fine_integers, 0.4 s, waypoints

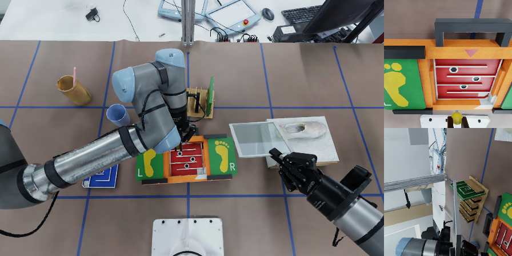R 298 -229 337, 75 53 -39, -45 -2 -89, 6. L 366 30 158, -57 -3 -82, 5 -100 0, 14. Camera 191 -3 820, 35 -2 -94, -2 -100 2
29755,-22920,33668,-16468,11283,-4603,598,36647,2998,15834,29786,796,-9376,1440

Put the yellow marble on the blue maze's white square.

29752,-22917,33671,-16474,11288,-4615,15,35486,17121,10661,29777,793,-9364,17
